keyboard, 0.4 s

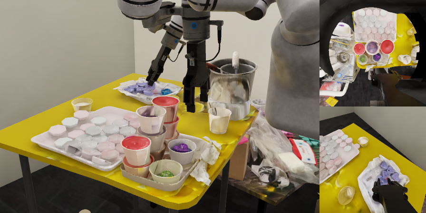R -34 405 1175, -44 90 -5, -22 -5 97, 34. L 85 295 712, 7 100 0, 54 -3 84, 60. Camera 462, 0 40 92, 100 0 0

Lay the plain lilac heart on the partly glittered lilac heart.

R> a5 f12 s2 x34 L> z2
